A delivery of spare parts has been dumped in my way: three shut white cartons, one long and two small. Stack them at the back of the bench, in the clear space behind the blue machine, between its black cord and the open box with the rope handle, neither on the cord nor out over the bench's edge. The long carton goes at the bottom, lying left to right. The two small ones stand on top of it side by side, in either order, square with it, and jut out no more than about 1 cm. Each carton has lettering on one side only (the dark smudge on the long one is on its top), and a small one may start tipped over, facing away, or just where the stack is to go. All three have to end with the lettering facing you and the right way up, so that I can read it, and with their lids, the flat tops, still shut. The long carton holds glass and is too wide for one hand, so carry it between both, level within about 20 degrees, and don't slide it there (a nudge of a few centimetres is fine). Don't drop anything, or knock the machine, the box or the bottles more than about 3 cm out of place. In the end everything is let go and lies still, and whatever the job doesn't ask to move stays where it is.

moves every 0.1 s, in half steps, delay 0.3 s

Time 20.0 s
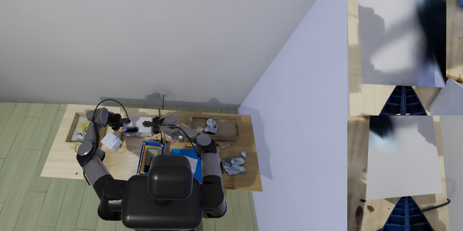C563 R462806380452582531502466594000e543727317 L409805381533593515498517401000e396724307

R504496495 L497500502
R512496497 L489500502
R510498501 L491498501
R505498501 L497498502
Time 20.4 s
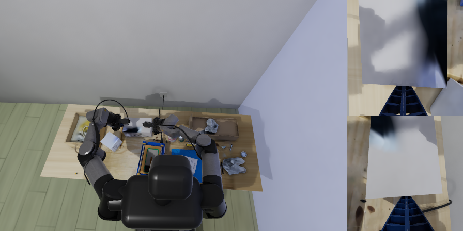C563 R462805380451582530502466594000e543728317 L408805381534593515498517401000e397725308

hold
hold
hold
hold
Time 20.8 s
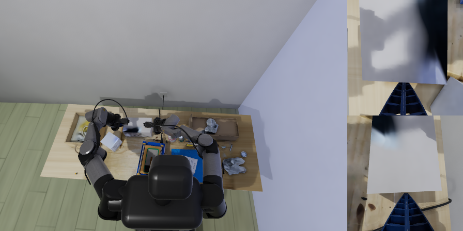C563 R463805379451581530502466594000e545728317 L407805381534593515498517401000e398725309

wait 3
R505496501 L496494500
R510490501 L490488499
R514470501 L484468500
R514454501 L478450502
R516430504 L493434497501500497500
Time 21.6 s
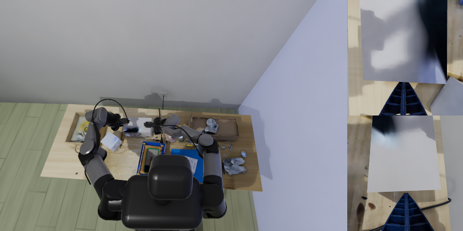C563 R464805380451581530502466594000e547726317 L407804381535593515498517401000e397724308

R519418505 L507428489
R533406513 L540440469498504492500
R545400517 L568454450496508489500
R564402525503502501540 L592470436492510486540e459480462
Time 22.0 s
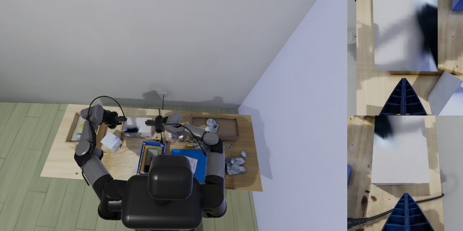C563 R468793379451582530502467594000e553721318 L406792380536592515498517401000e392720306

R576408529503500501540e557470490 L599480432492510486540e466482467
R593424535503500501540e557480487 L602490425492510486540
R600436536499502503540 L605492426493508484540
R613458537500502500540 L606496428493508484540
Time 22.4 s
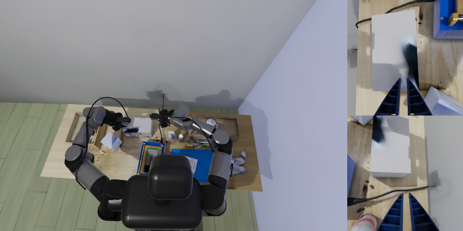C563 R481774384451582531501466594030e563712318 L424784369546589508494513401029e385716299

R615468541500502500540 L606498428493510484540
R614486539498504501527 L606502428493510484527
R609494538498504501513 L609504428493508484513
R585502529 L612508426493510484500
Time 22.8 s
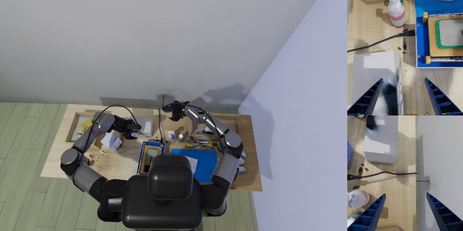C563 R502764391451581530501465594088e572709315 L447783354556583500489508401087e382717295

R561504520e507514496 L609512426493510484500
R528504509e503514498 L609516426491510485500
R505502501 L609518426491510485500
R495500499 L610522427493508484500e536568506
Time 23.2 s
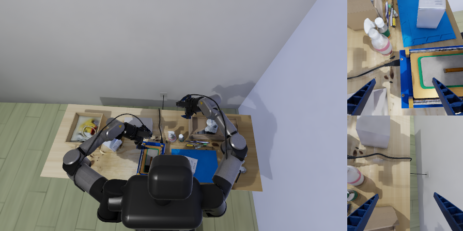C563 R520764397451582531502466594100e576709313 L470784340566575493484505402100e384723295

L609528426493508484500e541576503
L607534429491510482500
L602542432490510483500
L587550443493506488500
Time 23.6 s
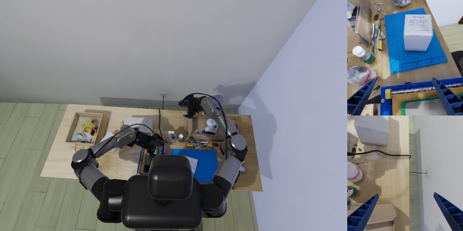C563 R521764397451581531503466594100e576710313 L492788325573567485478502402100e390734297

L576550452495504491500
L554538470497502495500
L534526482e531532493
L513514495e515518494
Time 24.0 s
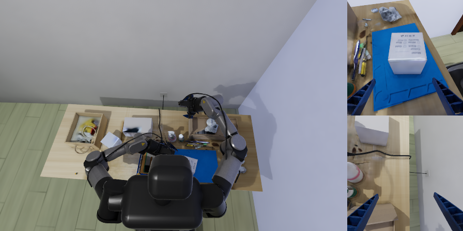C563 R521764397451581531503466594100e576710313 L511797314578559478473500404100e399746297

L505504497
hold
hold
hold
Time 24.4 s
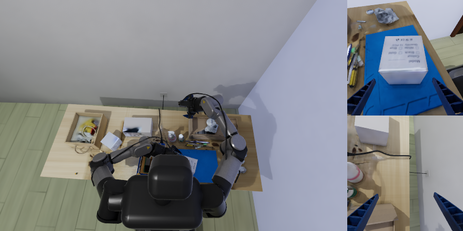C563 R521764397451581531503466594100e576710313 L515801312578558478472500404100e404750297

L503504501497502499500
L504506502
L507508500
L510508497
L511510496
L511510496
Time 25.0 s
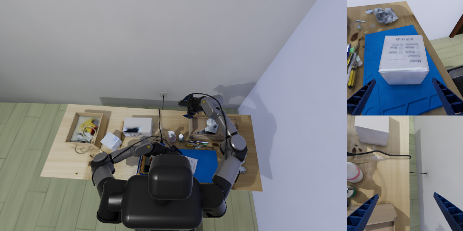C563 R521764397451581531503466594100e576710313 L516802312578557476472499404100e405751297

L511510496
L513510495
L516512495
L520514495
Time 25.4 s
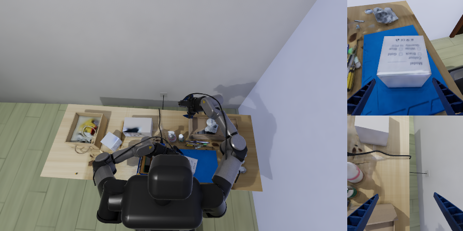C563 R521764397451581531503466594100e576710313 L518803311578557476472499404100e407752297

L524518493
L525520492
L526520489
L527520491
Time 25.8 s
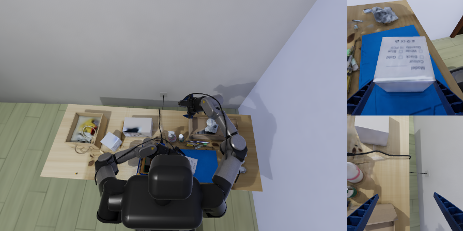C563 R521764397451581531503466594100e576710313 L522806310579557476472499404100e411754297

L518514494
L510508497
L502504499503500501460
L501502497500500500460
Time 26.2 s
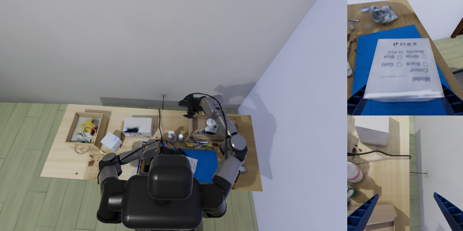C563 R521764397451581531503466594100e576710313 L527810309578557476472499404100e414756297

L499500498500500500460
L498500501500500500460
L500500500500500500460
hold
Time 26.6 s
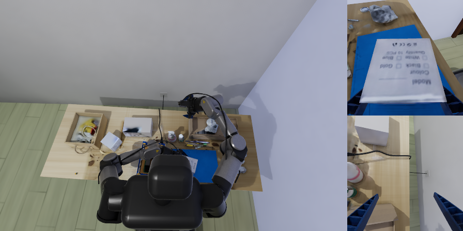C563 R521764397451581531503466594100e576710313 L527810309578557477472500404095e415756297

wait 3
L499486498
L496470498503502501490
L487440487512510509490
L479416477520514514490
L466396471532522518490
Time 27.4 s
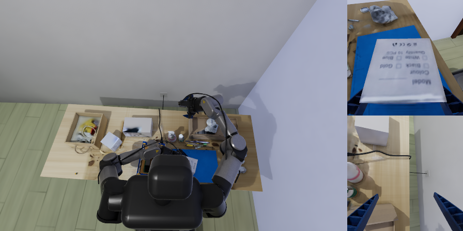C563 R521764397451581531503466594100e576710313 L527808308578558476471500404095e414754299

L449392470537528522490
L434394491540530525490e492418549
L421400508540530525490e492408545
L413414533539528523490
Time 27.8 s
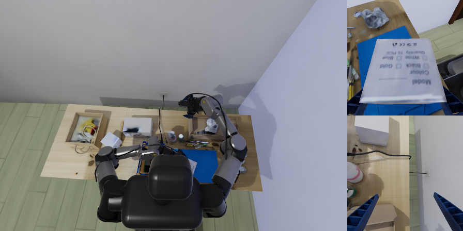C563 R521764397451581531503466594100e576710313 L519789302566572478458511410095e410742307

L404428550540528525490
L399444569540526528490
L400456578539526526490e457396495
L403472591539526526490e456408484
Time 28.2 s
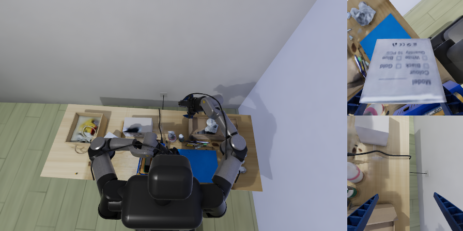C563 R521764397451581531503466594100e576710313 L501772306546588488436524427095e406723313

L402482598540526528490
L406494600537526527490
L411500604537524527490
L417510607537524527490e473466479
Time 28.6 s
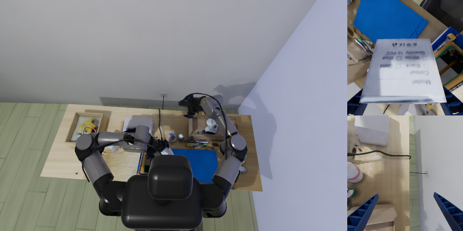C563 R521764397451581531503466594100e576710313 L481766323528596506418527450095e399707312

L421516610537524527490e476468479
L426522614537524527490
L435528613537526527490
L446538609534524526490
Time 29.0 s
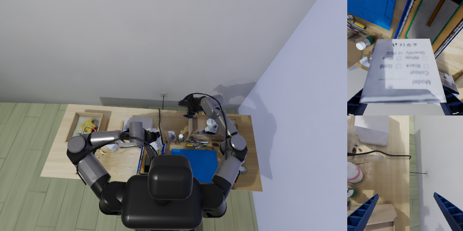C563 R521764397451581531503466594100e576710313 L464767346513595529406521474095e393702308

L452542608531522525490
L470536583523518519490
L481530558517514513490
L493516527509508507490
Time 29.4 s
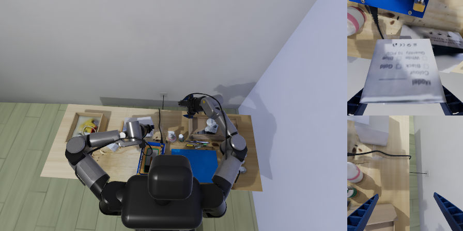C563 R521764397451581531503466594100e576710313 L453773369503586551400506496095e391703307

L497508507
hold
hold
hold
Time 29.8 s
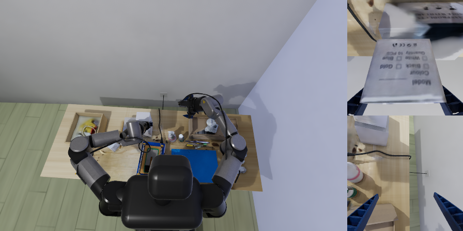C563 R521764397451581531503466594100e576710313 L450777376502582557400500502095e392707307

L501508502
L501518502
L503526501
L503526501
L500518500
L500512500
